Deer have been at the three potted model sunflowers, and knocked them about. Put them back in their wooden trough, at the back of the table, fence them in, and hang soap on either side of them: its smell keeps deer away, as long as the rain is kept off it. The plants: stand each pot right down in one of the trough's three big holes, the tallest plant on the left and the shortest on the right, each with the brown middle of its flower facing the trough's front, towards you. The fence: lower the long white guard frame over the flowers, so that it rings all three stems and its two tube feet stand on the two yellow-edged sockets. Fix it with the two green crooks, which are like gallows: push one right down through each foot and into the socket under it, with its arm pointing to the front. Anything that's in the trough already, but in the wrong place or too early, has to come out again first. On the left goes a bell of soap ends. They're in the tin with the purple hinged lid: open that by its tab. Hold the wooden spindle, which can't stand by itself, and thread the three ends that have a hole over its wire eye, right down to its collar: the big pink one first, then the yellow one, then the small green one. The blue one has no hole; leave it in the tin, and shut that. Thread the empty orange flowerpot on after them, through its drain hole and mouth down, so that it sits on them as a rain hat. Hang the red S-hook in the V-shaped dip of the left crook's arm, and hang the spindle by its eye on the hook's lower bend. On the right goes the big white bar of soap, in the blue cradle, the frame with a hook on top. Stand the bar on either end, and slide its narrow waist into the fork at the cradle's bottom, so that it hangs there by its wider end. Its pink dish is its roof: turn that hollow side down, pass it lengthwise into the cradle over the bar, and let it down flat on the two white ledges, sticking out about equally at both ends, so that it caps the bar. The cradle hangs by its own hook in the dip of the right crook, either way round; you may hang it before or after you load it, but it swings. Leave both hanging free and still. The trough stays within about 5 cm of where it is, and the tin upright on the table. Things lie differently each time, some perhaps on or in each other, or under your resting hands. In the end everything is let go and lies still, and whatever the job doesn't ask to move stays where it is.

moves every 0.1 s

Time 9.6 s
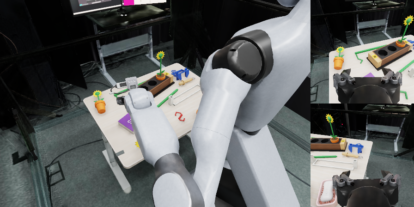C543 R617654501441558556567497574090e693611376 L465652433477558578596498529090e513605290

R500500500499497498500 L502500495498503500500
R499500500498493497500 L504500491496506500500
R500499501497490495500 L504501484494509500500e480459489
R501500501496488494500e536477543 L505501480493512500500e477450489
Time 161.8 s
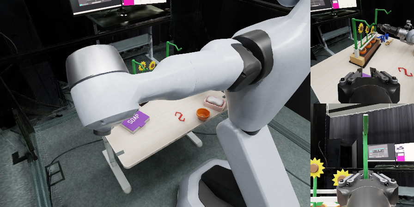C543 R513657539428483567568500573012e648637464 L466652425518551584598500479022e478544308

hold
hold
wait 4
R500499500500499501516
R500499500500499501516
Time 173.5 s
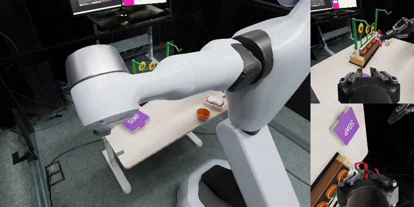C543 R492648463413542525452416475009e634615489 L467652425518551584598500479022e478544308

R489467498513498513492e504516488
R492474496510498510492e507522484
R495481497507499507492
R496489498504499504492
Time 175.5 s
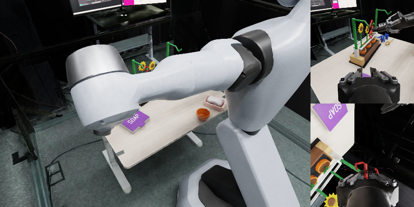C543 R484640467407525528465415461009e636626481 L467652425518551584598500479022e478544308

R496506503e503513487
R497507504
R498503504
R498503502
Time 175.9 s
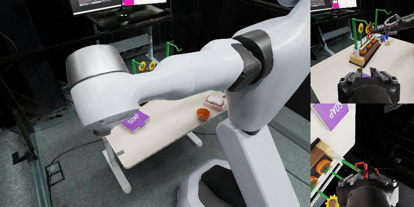C543 R482642469407525528465415461009e636629477 L467652425518551584598500479022e478544308

R498504501
R498506501e502507492
R499507500e503508490
R500505501
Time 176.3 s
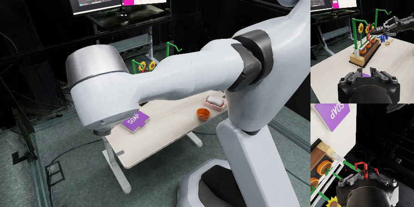C543 R482645469407526528465415461009e636631475 L467652425518551584598500479022e478544308

hold
hold
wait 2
R500500500500500500516 L502506499500501504500
R500500500500500500516 L504512499500501508500
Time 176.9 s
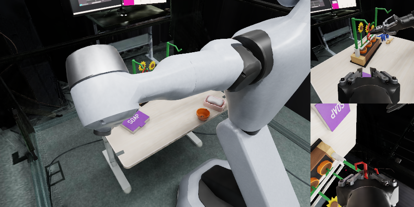C543 R482645469407526528465415461015e637631475 L466653425516552584598505479022e478544308

R500500500500500500513 L509519498500502511500
L512523498499503514500
R510497497 L513525497499503516500
R520495494 L513525497500503516500
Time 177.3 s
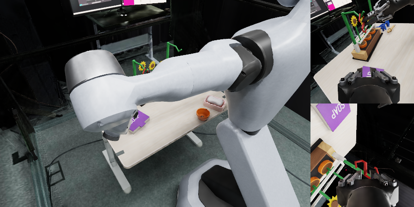C543 R483644469407526528465415461023e637631475 L468661424507555583594525475022e476546309

R528492491e526502494 L514527497499503515500
R531491488e529502492 L513527497499503515500
R519493492 L513526498500503516500
R506496497 L513527496499503516500
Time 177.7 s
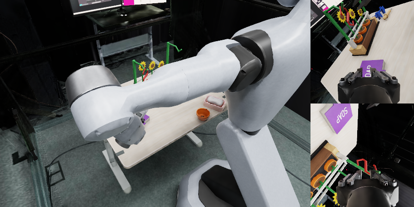C543 R493642466407526527465415461023e647631473 L472672423495555583581551471022e474555311

R501498500 L514527496499503515500
L512526497500503516500
L512527497499503516500
L510526496499502515500
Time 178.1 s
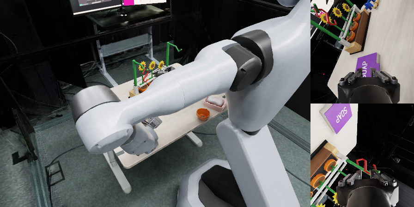C543 R493642466407526528465415461023e647631473 L476682423485553583564569467022e472566312

Re501504495 L507517497500501509500
Re501504494 L506515497499501507500
L503513498499501509500
L506513498500501507500
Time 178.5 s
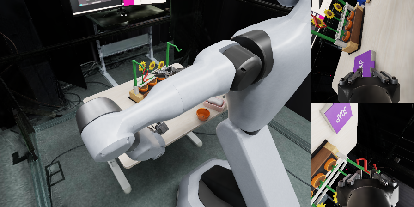C543 R493642466407526528465415461023e648632471 L478688422480551584554577466022e472574313

L505512497500501505500
L503509498499501504500
L503507498500501504500
L503506499500501504500
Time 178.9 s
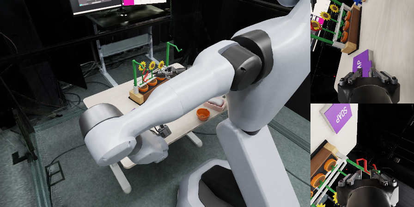C543 R493642466407526528465415461023e648632471 L479690422478550584549580465022e473578314

L504509498499500503500
L503507499500500504500
L503507499500501504500
L502505498
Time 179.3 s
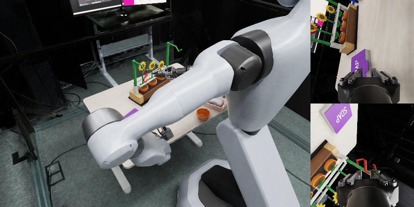C543 R493642466407526528465415461023e648632471 L480693421476549584544582465022e473581314

L501502499
hold
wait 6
L497506509
L495512519
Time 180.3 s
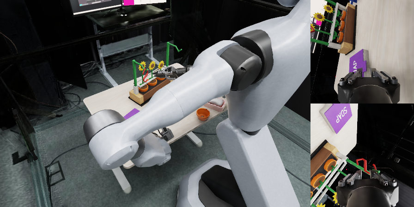C543 R493642466407526528465415461023e648632471 L480695423476549584544582464022e473584315

L493509522
L492505518
L494503511
L496501507
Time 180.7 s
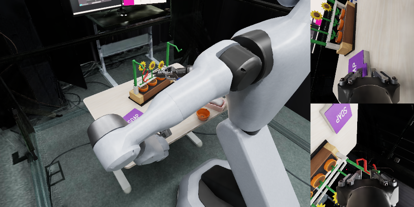C543 R493642466407526528465415461023e648632471 L479698428476549584544582464022e474588317

L497498502
L498496500
L499495499
L500495498
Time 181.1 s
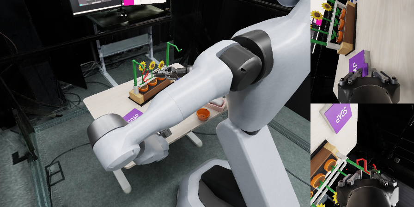C543 R493642466407526528465415461023e648632471 L478697428476549584544582464022e474588316

L499496500
L499498502500500499500
L498499504
L497498506
